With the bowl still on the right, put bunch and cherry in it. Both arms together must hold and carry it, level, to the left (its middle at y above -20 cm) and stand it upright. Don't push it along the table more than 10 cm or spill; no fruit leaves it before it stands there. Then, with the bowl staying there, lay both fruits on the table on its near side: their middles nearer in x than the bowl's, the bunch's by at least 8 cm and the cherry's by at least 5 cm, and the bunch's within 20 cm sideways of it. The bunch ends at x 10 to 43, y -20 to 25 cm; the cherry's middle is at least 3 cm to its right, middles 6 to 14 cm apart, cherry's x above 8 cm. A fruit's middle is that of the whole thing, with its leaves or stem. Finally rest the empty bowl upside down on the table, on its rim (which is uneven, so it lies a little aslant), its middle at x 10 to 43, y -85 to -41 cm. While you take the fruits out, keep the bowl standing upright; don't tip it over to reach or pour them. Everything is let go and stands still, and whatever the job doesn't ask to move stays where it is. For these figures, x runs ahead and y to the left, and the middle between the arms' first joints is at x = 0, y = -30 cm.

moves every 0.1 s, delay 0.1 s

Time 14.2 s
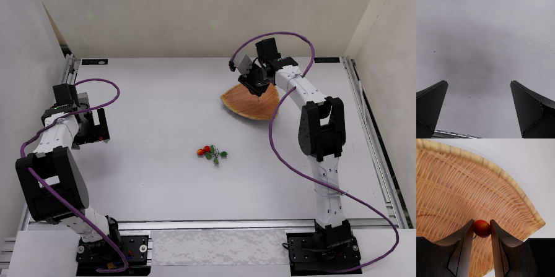C559 R538723436464581546550475583022 L403720379488591540596501526087

R500499498
R500499498
R501511497
R503522496
R504527496
R503522498
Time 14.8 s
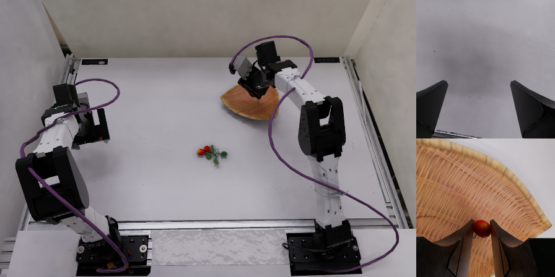C559 R539729434464582544550477584022 L403720379488591540596501526087

R501511503
R501510503
R502510500500500500515
R503510497498500499515
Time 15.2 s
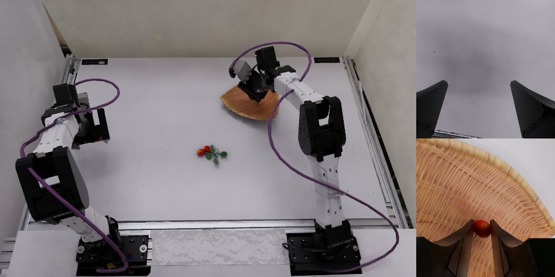C559 R539730437463580548550474582023 L403720379488591540596501526087

R503510495497500499512
R503509495
R503509495
R503509495
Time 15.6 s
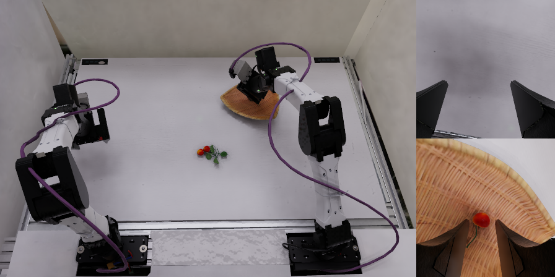C559 R539731436463580548550474582036 L403720379488591540596501526087

R503509495
R502494494497499499508
R501478494497498498508
R491468482495491495506
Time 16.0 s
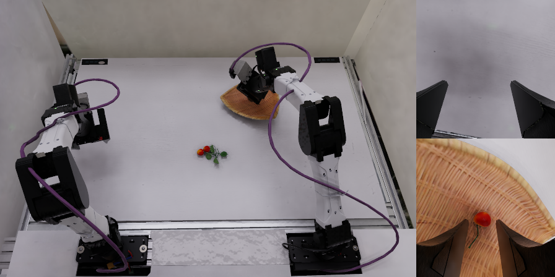C559 R539731435464581546550475583043 L403720379488591540596501526087

R480457473494485493500
R471467462493482492500
R465478452491481491500
R463486448491481492500
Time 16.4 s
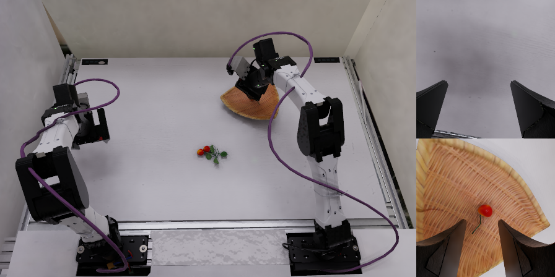C559 R534724430464585538540478589043 L403720379488591540596501526087

R465484450493482492500
R469480455495483493500
R472477457497484493500
R472477457497483494500
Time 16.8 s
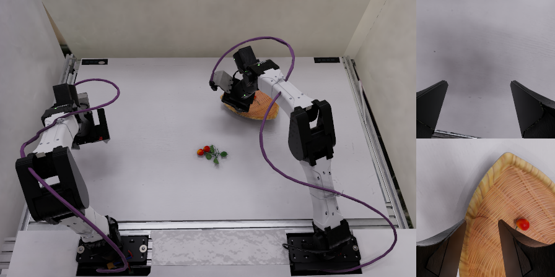C559 R524725417466591524523484596043 L403720379488591540596501526087

R471477456497483494500
R471478455496483494500
R472480455496484493500
R471479456496484493500
